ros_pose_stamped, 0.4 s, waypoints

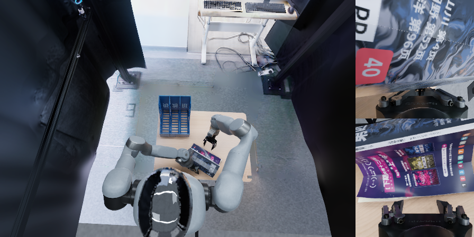R 330 -263 46, -49 11 -87, 54 82 -20, 64. L 126 -190 8, -34 -48 -81, -26 -78 57, 0. Camera 44 -26 1456, 35 2 -94, 5 -100 0
right_pose: {position: {x: 0.3297, y: -0.2630, z: 0.0456}, orientation: {x: -0.302, y: -0.918, z: 0.023, w: 0.257}}
right_gripper: {position: 0.0643}
left_pose: {position: {x: 0.1263, y: -0.1904, z: 0.0084}, orientation: {x: 0.934, y: -0.177, z: -0.131, w: 0.282}}
left_gripper: {position: 0.0000}

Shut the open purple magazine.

right_pose: {position: {x: 0.3378, y: -0.2678, z: 0.0785}, orientation: {x: -0.423, y: -0.857, z: 0.078, w: 0.284}}
left_pose: {position: {x: 0.1263, y: -0.1897, z: 0.0084}, orientation: {x: 0.936, y: -0.177, z: -0.127, w: 0.278}}
